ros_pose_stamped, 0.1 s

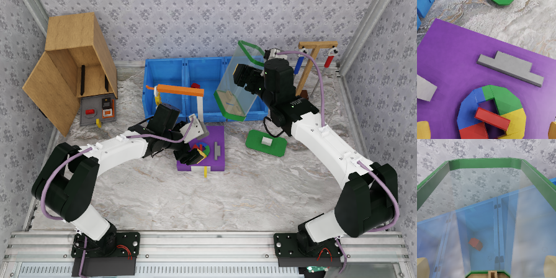R 439 -135 294, 89 24 -38, 6 -90 -43, 76. L 302 34 99, 26 -65 -72, -93 -36 -1, 75. Camera -153 -5 943, 49 0 -87, 0 -100 0
right_pose: {position: {x: 0.4388, y: -0.1354, z: 0.2936}, orientation: {x: -0.824, y: 0.091, z: -0.520, w: 0.205}}
right_gripper: {position: 0.0761}
left_pose: {position: {x: 0.3022, y: 0.0340, z: 0.0985}, orientation: {x: 0.765, y: -0.524, z: 0.311, w: 0.209}}
left_gripper: {position: 0.0754}

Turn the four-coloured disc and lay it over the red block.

right_pose: {position: {x: 0.4111, y: -0.1556, z: 0.3261}, orientation: {x: -0.775, y: 0.040, z: -0.602, w: 0.190}}
right_gripper: {position: 0.0348}
left_pose: {position: {x: 0.3024, y: 0.0340, z: 0.0986}, orientation: {x: 0.765, y: -0.524, z: 0.311, w: 0.209}}
left_gripper: {position: 0.0761}
